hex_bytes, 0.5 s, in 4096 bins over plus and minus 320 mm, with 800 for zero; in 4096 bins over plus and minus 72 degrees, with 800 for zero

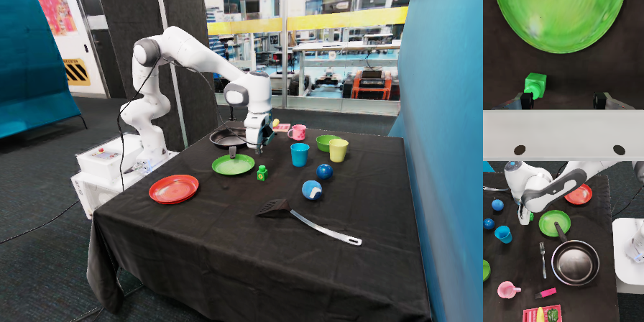R 50 433 939, 0 100 0, 40 0 92, 67. Camera 548, -3 46 89, 100 7 0

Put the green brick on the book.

7AE6E58A77FF8037F32D8
